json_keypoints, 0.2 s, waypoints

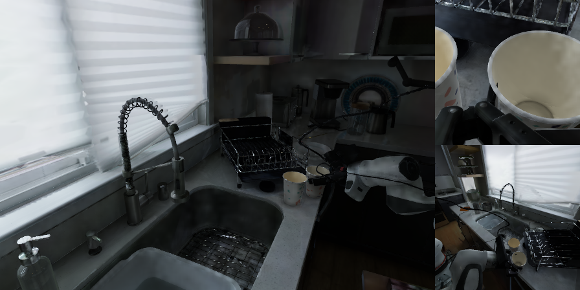R 443 347 75, 49 71 -50, 82 -57 0, 82. Camera -532 315 566, 84 41 -36, 44 -90 -1
{"arm": {"points": [384.8, 261.1, 135.1, 401.4, 375.6, 75.0, 485.3, 318.0, 74.6]}}

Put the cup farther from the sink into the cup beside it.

{"arm": {"points": [382.9, 262.2, 183.9, 399.9, 376.7, 123.8, 483.7, 318.2, 123.0]}}
